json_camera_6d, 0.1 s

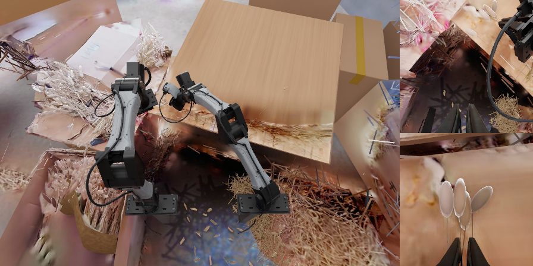R -147 -151 1144, -63 16 76, 38 -79 48, 8. L -212 -103 891, -3 12 99, 91 -42 7, 8. Camera 1455, 1 -47 -88
{"right": {"position": [-0.147, -0.151, 1.144], "rotation": [-0.677, -0.587, -0.443, 0.377, -0.794, 0.476], "gripper": 0.008}, "left": {"position": [-0.212, -0.103, 0.891], "rotation": [-0.422, -0.901, 0.098, 0.906, -0.417, 0.073], "gripper": 0.008}}

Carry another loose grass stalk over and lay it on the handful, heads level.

{"right": {"position": [-0.150, -0.162, 1.115], "rotation": [-0.662, -0.569, -0.487, 0.364, -0.813, 0.455], "gripper": 0.008}, "left": {"position": [-0.212, -0.103, 0.891], "rotation": [-0.422, -0.901, 0.096, 0.906, -0.417, 0.073], "gripper": 0.009}}
